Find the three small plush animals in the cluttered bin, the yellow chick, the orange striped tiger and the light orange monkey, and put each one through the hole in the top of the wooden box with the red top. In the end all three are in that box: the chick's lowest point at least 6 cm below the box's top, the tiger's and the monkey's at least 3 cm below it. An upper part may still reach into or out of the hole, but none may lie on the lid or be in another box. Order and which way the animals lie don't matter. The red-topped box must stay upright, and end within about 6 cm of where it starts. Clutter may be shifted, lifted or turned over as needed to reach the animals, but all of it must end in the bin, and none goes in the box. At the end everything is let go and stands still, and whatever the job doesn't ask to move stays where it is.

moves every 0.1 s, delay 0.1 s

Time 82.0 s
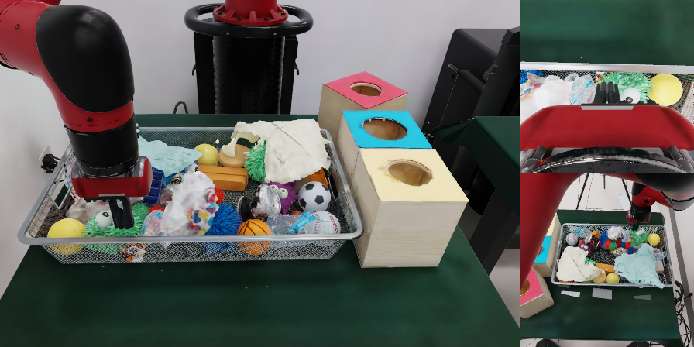C537 R452611361500600500600500509000e486476426

R502500499
R501500498
R502500498
R502500498
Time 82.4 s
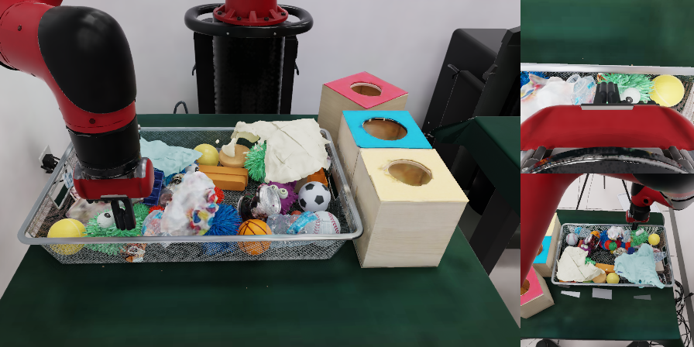C537 R452611361500600500600500509000e487476426

R502500498
R502500497
R502500497
R503499497
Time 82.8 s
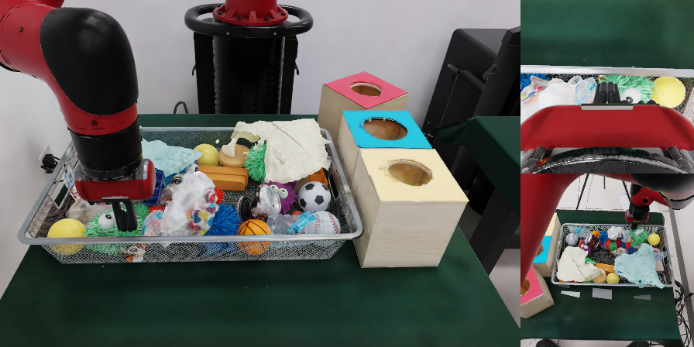C537 R453612360500600500600500509000e487476425

R503499498
R502499498
hold
hold
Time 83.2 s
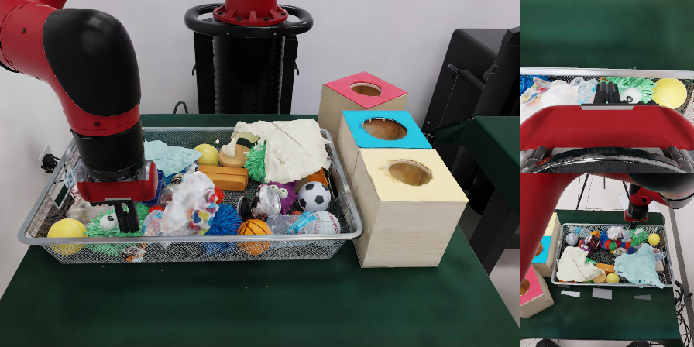C537 R454612360500600500600500509000e488477425

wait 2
R501500499
R502501499500501500500
R502501500
R502501500
R502501500
R502502500
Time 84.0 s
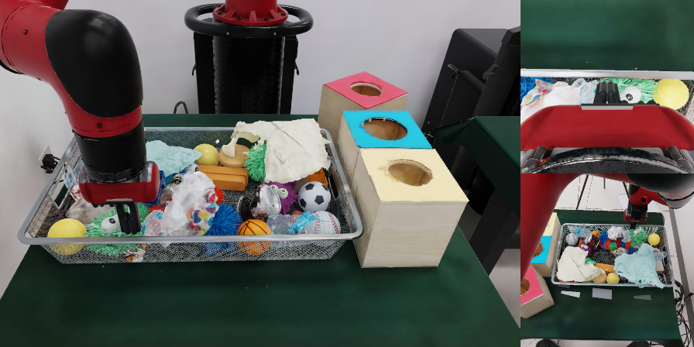C537 R455612359500600500600500508000e489477425

R502502500
R502502500
R502502500
R503502500500501500500
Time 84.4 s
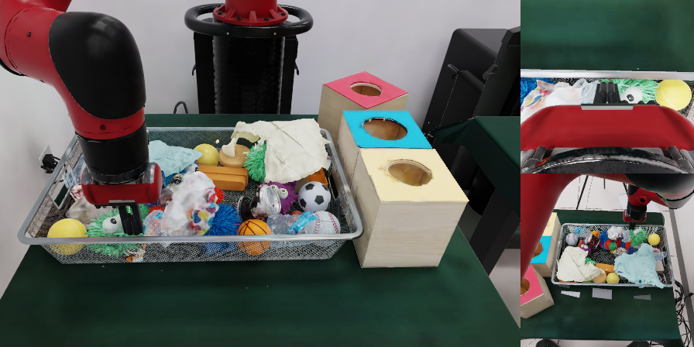C537 R455613359500600500600500508000e489477425

R502501500
R501502500
R500502500
R500503500
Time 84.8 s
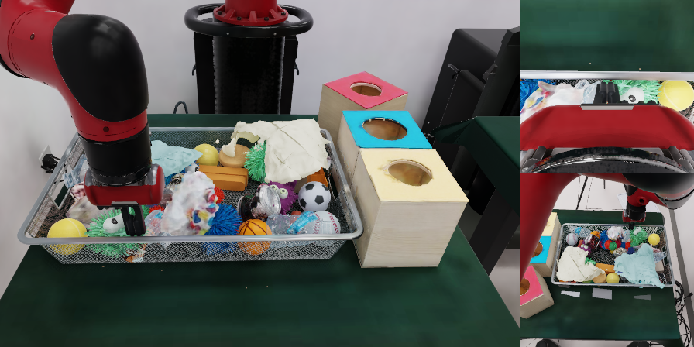C537 R456613359500600500600500507000e489478425

R500503500
R500503500
R500503500
R500503500
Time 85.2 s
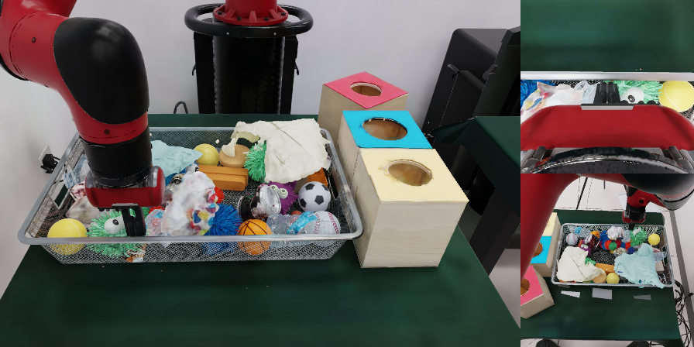C537 R456614359500600500600500507000e489479425

R500503500
R500503500
R500504500
R500503500
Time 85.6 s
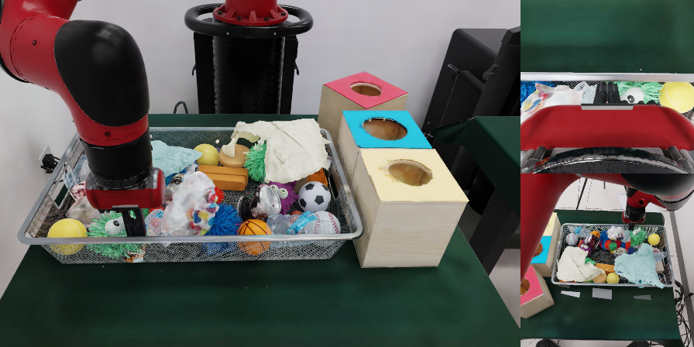C537 R456615359500600500600500507000e489479425

R500503500
R500503500
R500504500
R500504500
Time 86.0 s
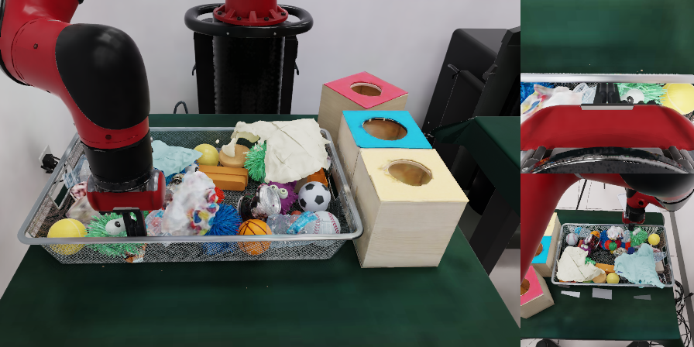C537 R456616359500600500600500507000e489480424

R500503500
R500503500
R499503500
R499503500
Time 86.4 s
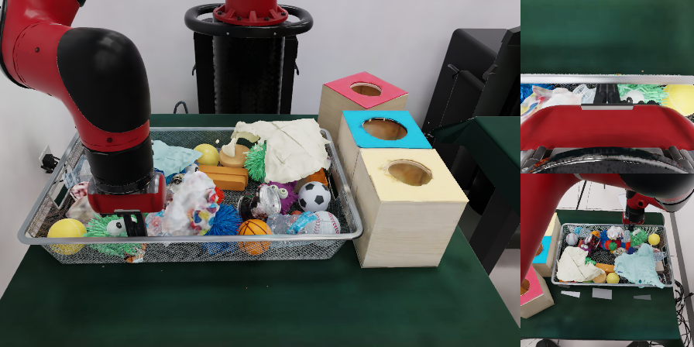C537 R456617359500600500600500507000e489481424

R499503500
R499503500
R499503500
R498503500
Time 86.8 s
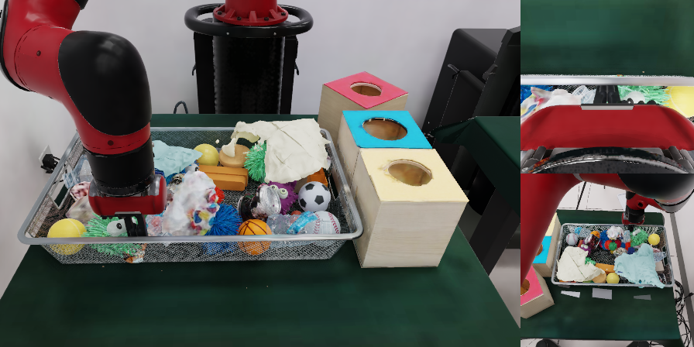C537 R456618359500600500600500507000e489481424

R497502500
R496502500
R496502500
R496502500
